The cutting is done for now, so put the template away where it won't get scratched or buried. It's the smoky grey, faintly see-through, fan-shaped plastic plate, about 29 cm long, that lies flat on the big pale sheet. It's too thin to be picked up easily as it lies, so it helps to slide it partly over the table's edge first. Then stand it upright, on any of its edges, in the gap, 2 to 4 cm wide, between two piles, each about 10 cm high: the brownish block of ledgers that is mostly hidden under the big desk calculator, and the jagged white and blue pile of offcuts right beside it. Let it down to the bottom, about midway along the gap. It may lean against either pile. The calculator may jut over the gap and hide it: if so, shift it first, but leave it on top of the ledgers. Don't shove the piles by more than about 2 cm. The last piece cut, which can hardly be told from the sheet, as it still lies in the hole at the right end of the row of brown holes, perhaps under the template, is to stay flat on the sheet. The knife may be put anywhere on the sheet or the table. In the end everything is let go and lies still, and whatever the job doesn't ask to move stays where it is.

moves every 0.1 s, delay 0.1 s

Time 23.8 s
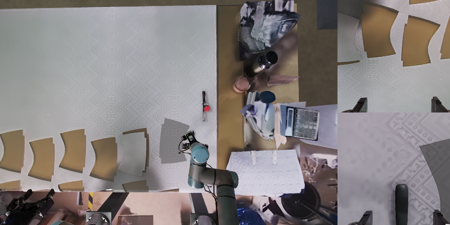C587 R527780208500600500400500506085 L364684177501588548400501499088

R500484500
R500490500
R500495500
R500497501
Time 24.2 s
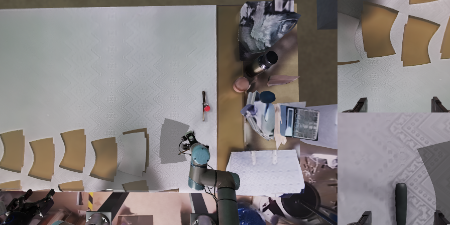C587 R527776208500600500400500506087 L364684177501588548400501499088

hold
hold
hold
hold
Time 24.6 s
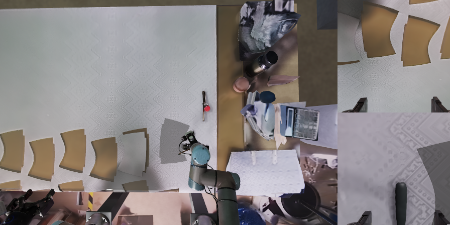C587 R527775209500600500400500506087 L364684177501588548400501499088

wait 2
R500502502
R500503511503501498500
R499505523507501496500
R498506538512502493500
R495507553517504491500
R492506565521505489500
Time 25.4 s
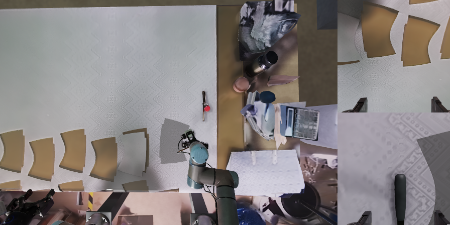C587 R527776214503600506400502507087 L364684177501588548400501499088

R487505574526507489500
R482502579529508489500
R477499579532509491500
R472496576533509493500
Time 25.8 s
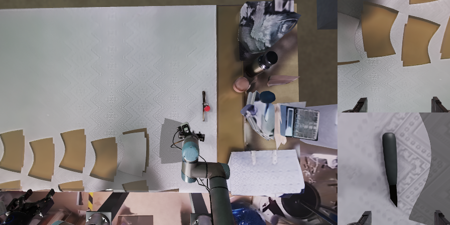C587 R524777231512596525401509513087 L364684177501588548400501499088

R468492570534510495500
R466490562533509497500
R466489552531509498500
R469489542528508500500
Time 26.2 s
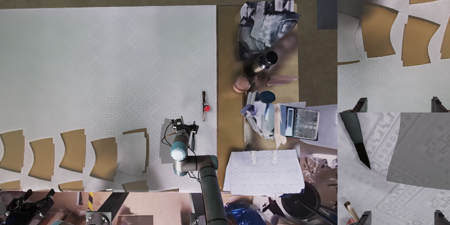C587 R516776248519585550403508523087 L364684177501588548400501499088

R473490531523507501500
R480493521517505501500
R487495513511503501500
R492497507506502500500
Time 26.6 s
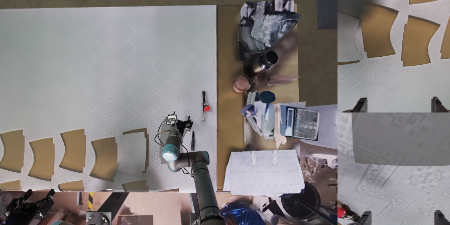C587 R509774256522573565405502530087 L364684177501588548400501499088

R496499503503501500500
R498500501
hold
hold
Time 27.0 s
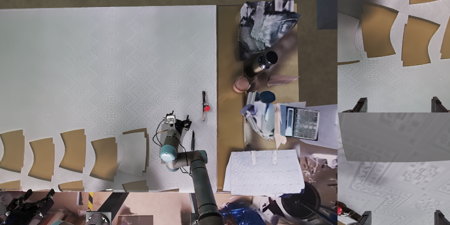C587 R508773258522571567405500531087 L364684177501588548400501499088

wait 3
R500506500
R500511500
R501516500
R501516500
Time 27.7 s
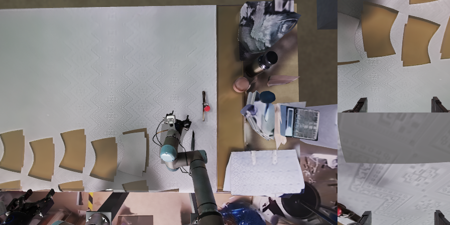C587 R508774258522571567405500531087 L364684177501588548400501499088

R501516500
R501516500
R501515500
R501515500
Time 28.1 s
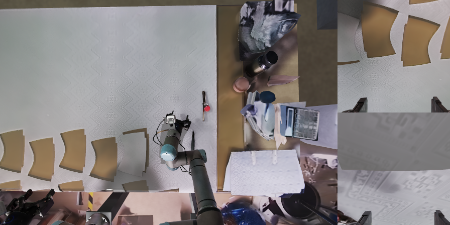C587 R508778258522571567405500531087 L364684177501588548400501499088

R501514500
R501513500500501500500
R501511500
R501509500
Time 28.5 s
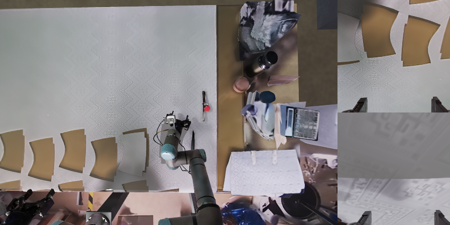C587 R508782258523571567405500532087 L364684177501588548400501499088

R500508500
R500507500
R500507500
R500506500
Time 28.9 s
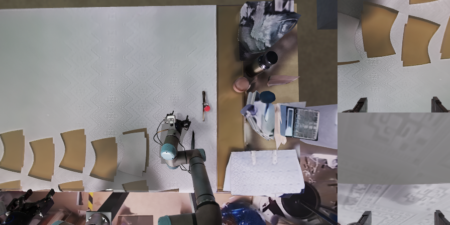C587 R508784257523571567405500532087 L364684177501588548400501499088

R500506500
R500505500
R500505500
R500504500
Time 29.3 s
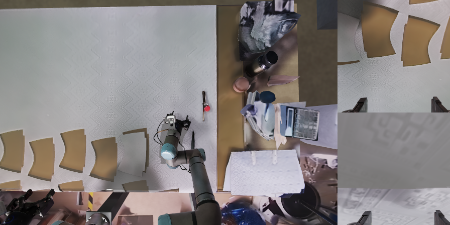C587 R508785257523571567405500532087 L364684177501588548400501499088

R500504500
R500504500
R500504501
R500504501
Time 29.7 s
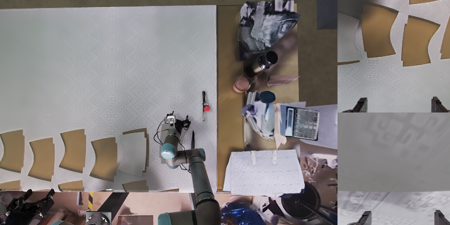C587 R508786257523571567405500532087 L364684177501588548400501499088

R500504501
R500504500
R500503500
R500503500
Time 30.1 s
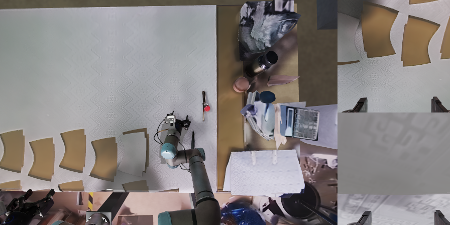C587 R508787258523571567405500532087 L364684177501588548400501499088

R500503500
R500503500
R500502500
hold
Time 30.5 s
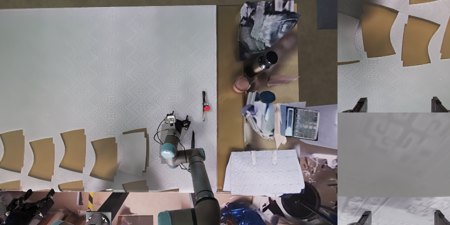C587 R508788258523571567405500532087 L364684177501588548400501499088

hold
hold
hold
R500502500
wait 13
R500502499
R500503499
R500503499
R500503499
R500503499
R500503499
R500503499
R500503499
R500503499
R500503499
R500503498
R500503498
R500503498
R500503498
R500503498
R500499498
R500494498
R499495497
R498496495
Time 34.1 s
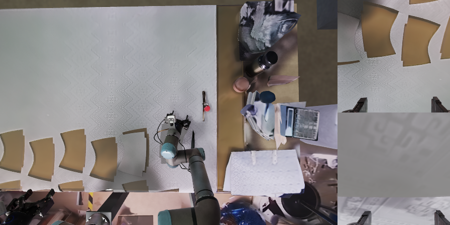C587 R508788258523570567405500532088 L364684177501588548400501499088

R496497491
R493498487500499500500
R494498488
R493499485
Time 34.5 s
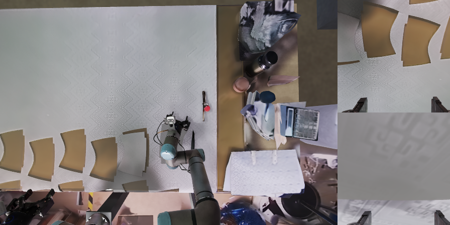C587 R507788256523571567405500532087 L364684177501588548400501499088

R492499483501498500500
R494499486
R493499484
R492499483
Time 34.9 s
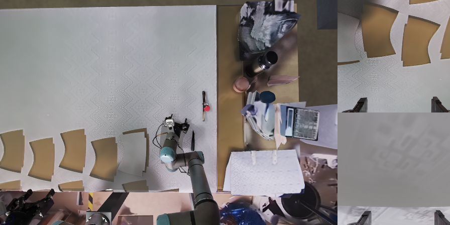C587 R506788252522570567405500531087 L364684177501588548400501499088

R491499480500498500500
R490499478
R490499477500498500500
R490499477500497500500
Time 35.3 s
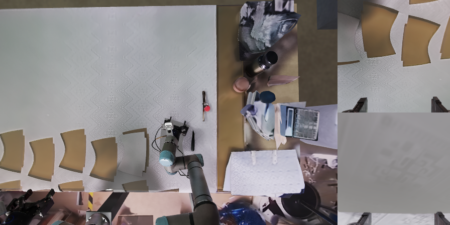C587 R504788248521570568405500530088 L364684177501588548400501499088

R493499482
R493499482
R492499481
R491499480499498500500
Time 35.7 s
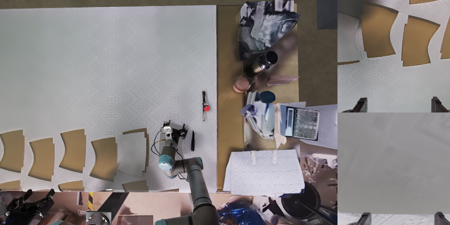C587 R502788243520570568404500528087 L364684177501588548400501499088

R491500478
R491500477500498500500
R491500476
R493500481
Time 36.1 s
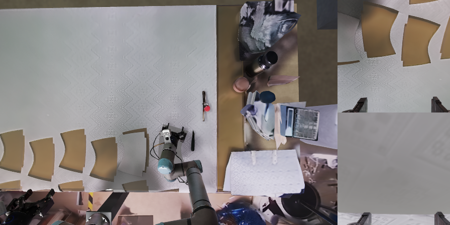C587 R501788238519570568404500527088 L364684177501588548400501499088

R493500481500498500500
R493500481
R492500479499498500500
R491500477499497500500
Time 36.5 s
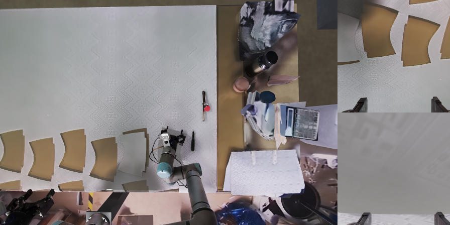C587 R499788234518570569403500526088 L364684177501588548400501499088

R491500476
R491500476
R493500481
R493500481500498500500
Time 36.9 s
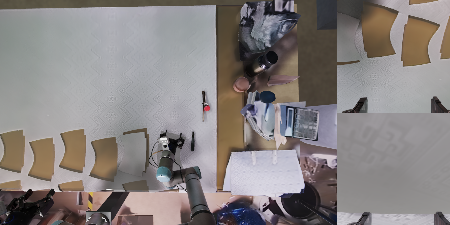C587 R497788228517570569403500524088 L364684177501588548400501499088

R494500480
R493500479
R493500477500498500500
R500500500500500500500
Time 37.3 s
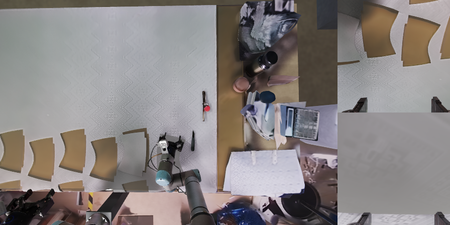C587 R496788225516570569403500523088 L364684177501588548400501499088

R500500500
R501500504
R501500504
R502500503
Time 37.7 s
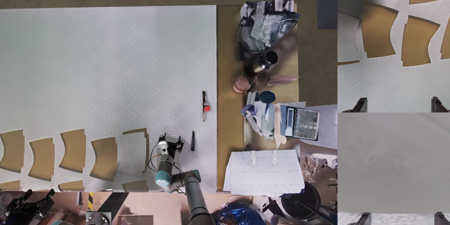C587 R496788224516570569403500523088 L364684177501588548400501499088

hold
hold
hold
hold
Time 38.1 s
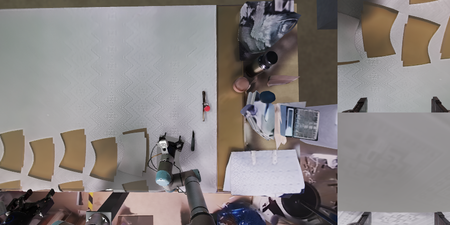C587 R496788225516570569403500523088 L364684177501588548400501499088

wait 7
R498500496
R498500494
R497501491
R496501489
R495501488499499500500
R495501487
R495501486
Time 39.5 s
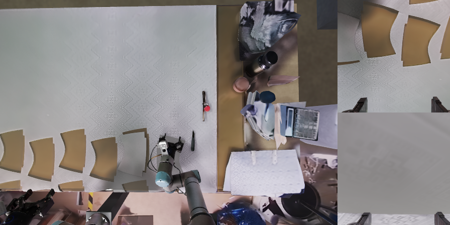C587 R496788223516570569403500523088 L364684177501588548400501499088

R494501485
R494501485500498500500
R495501485
R495501485
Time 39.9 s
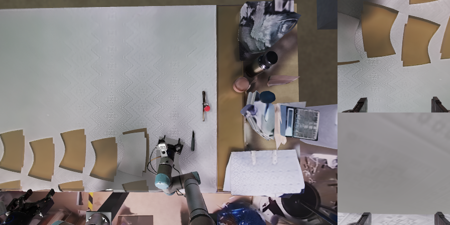C587 R495788220516570569403500522088 L364684177501588548400501499088

R495501485
R495501485
R495501485499498500500
R500500500500500500500
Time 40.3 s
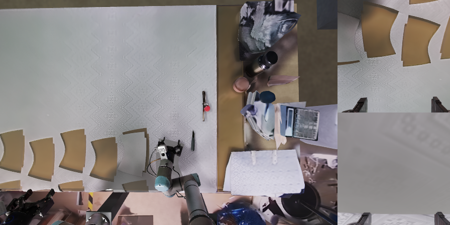C587 R494788218515570570402500522088 L364684177501588548400501499088

hold
R502500507
R502500507
R502500506
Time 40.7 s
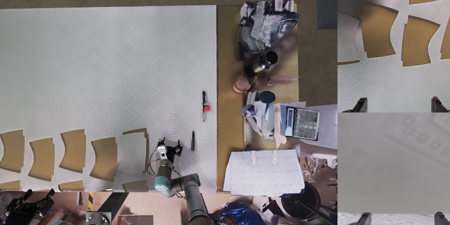C587 R494788218515570570402500522088 L364684177501588548400501499088

R501500503
hold
hold
hold
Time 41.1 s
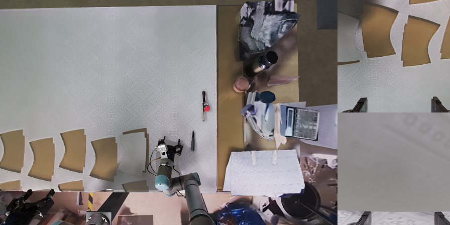C587 R495788219516570570402500522088 L364684177501588548400501499088

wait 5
R499500497
R498501495
R497501493
R496501491499499500500
R495501489
R495501488
R495501487499498500500
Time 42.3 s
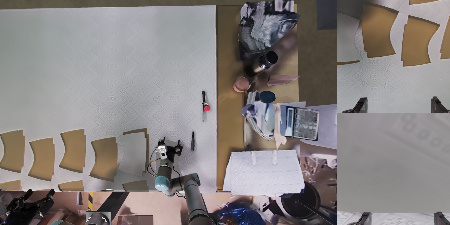C587 R494788218515570570402500522088 L364684177501588548400501499088

R495501486
R495501486
R495501485
R500500500500500500500
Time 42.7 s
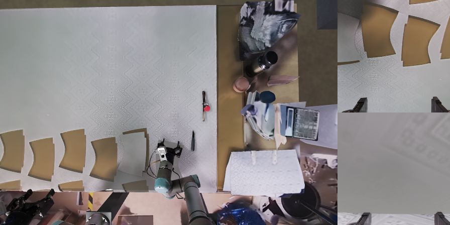C587 R493788216515570570402500521088 L364684177501588548400501499088

hold
R501500502
R501500502
hold
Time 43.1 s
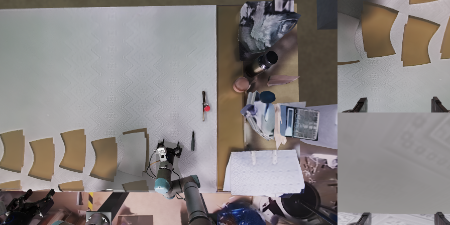C587 R493788215515570570402500521088 L364684177501588548400501499088

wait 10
R498500496
R497501494
R496501491499499500500
R496501489
R495501487
